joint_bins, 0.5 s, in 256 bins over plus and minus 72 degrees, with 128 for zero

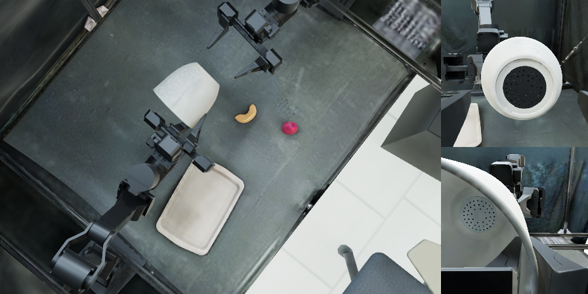R joints 11 93 26 74 10 -2, -25 -48 217, 4 99 12, 100 -4 2, 4. L joints -12 75 24 53 0 0, -61 82 236, -15 -99 3, -99 15 0, 86. Camera 133 -168 1410, -7 8 -99, 78 63 0

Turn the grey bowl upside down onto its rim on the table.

128 128 128 128 127 129 0 124 147 137 138 121 128 255
